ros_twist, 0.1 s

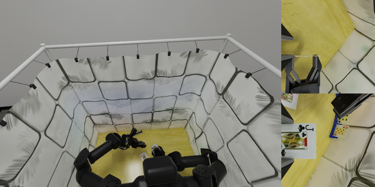R 331 -64 137, 79 22 -57, 43 -87 25, 62. L 367 42 184, -7 -85 -52, -80 -26 54, 26. Camera -64 75 1297, 70 -4 -72, -9 -100 -3

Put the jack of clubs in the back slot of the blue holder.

right_twist: {linear: {x: 0.000, y: 0.000, z: 0.000}, angular: {x: 0.00, y: 0.00, z: 0.00}}
right_gripper: {position: 0.057}
left_twist: {linear: {x: -0.053, y: -0.096, z: -0.018}, angular: {x: -0.24, y: 0.05, z: -0.06}}
left_gripper: {position: 0.028}
